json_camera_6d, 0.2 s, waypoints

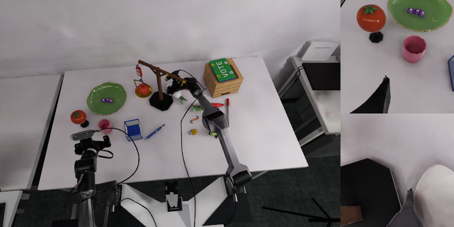R 6 -162 1237, -45 2 89, 73 -56 39, 52. L -346 121 893, -21 -30 93, 96 -25 14, 95. Camera 1034, -3 -49 -87
{"right": {"position": [0.006, -0.162, 1.237], "rotation": [-0.511, -0.826, -0.238, 0.730, -0.563, 0.388], "gripper": 0.052}, "left": {"position": [-0.346, 0.121, 0.893], "rotation": [-0.192, -0.919, -0.344, 0.958, -0.252, 0.138], "gripper": 0.095}}

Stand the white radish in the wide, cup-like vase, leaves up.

{"right": {"position": [0.007, -0.171, 1.222], "rotation": [-0.497, -0.821, -0.280, 0.730, -0.570, 0.378], "gripper": 0.041}, "left": {"position": [-0.330, 0.106, 0.895], "rotation": [-0.092, -0.917, -0.389, 0.984, -0.143, 0.104], "gripper": 0.087}}
